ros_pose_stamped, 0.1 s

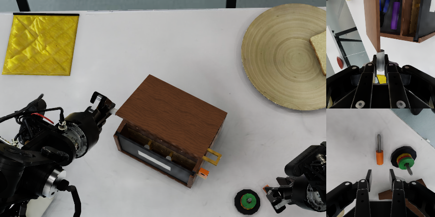R 296 -257 61, 26 33 -91, -57 81 14, 35. L 444 109 208, 61 -34 -71, -61 38 -70, 15. Camera 101 5 1175, 33 -1 -94, -3 -100 0
right_pose: {position: {x: 0.2964, y: -0.2568, z: 0.0613}, orientation: {x: -0.282, y: 0.935, z: 0.126, w: 0.176}}
right_gripper: {position: 0.0345}
left_pose: {position: {x: 0.4440, y: 0.1093, z: 0.2084}, orientation: {x: -0.456, y: 0.806, z: -0.323, w: 0.196}}
left_gripper: {position: 0.0145}

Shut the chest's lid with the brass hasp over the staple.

right_pose: {position: {x: 0.2963, y: -0.2566, z: 0.0614}, orientation: {x: -0.282, y: 0.935, z: 0.127, w: 0.176}}
right_gripper: {position: 0.0343}
left_pose: {position: {x: 0.4303, y: 0.1156, z: 0.1798}, orientation: {x: -0.459, y: 0.806, z: -0.322, w: 0.188}}
left_gripper: {position: 0.0093}
